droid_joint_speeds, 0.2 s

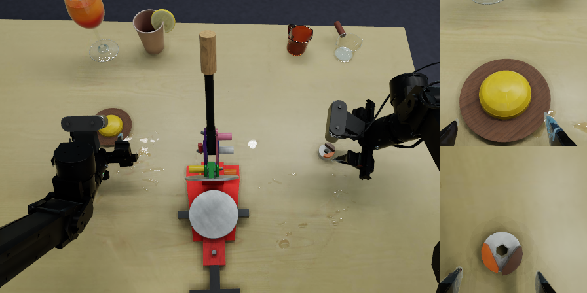R joints -6 133 113 -64 -29 -81, 481 -271 39, 13 48 -87, 97 -25 0, 52. L joints -10 112 55 26 -10 -6, 507 239 40, 86 2 -52, 2 -100 0, 68. Camera 158 -11 746, 42 0 -91, -1 -100 0

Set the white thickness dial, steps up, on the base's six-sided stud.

[0.05, 0.04, -0.10, 0.16, 0.01, 0.06, 0.39, 0.00, 0.00, 0.00, 0.00, 0.00, 0.00, 0.22]
